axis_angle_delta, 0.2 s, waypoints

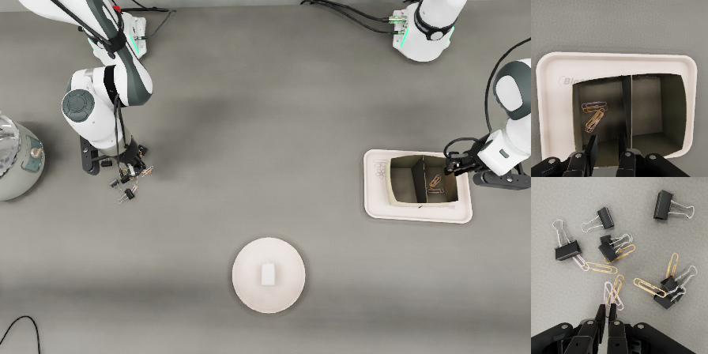R 447 -381 61, 0 0 -100, -96 -27 0, 9. L 504 498 141, -1 -21 -98, -4 -98 21, 27. Camera 835 42 1035, -34 -4 -94, -1 100 -4

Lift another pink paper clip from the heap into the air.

right position: 0.0 0.0 0.3; rotation: 0.47 -0.86 -0.20 0.1; gripper: 0.0
left position: 0.0 0.0 0.0; rotation: 0.27 0.77 0.57 0.1; gripper: 2.6
